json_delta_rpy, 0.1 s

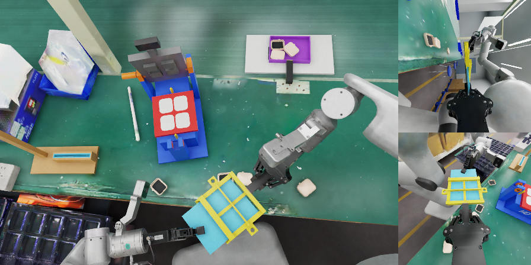R 258 -163 138, -26 72 -64, 94 34 1, 20. L 196 11 123, -16 -99 1, 0 1 100, 3. Camera 142 -60 857, 37 0 -93, -31 -94 -12

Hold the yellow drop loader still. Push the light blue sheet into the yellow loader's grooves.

{"right": {"grip": 0.00}, "left": {"position": {"x": 0.7, "y": -2.7, "z": 0.2}, "grip": 0.00}}
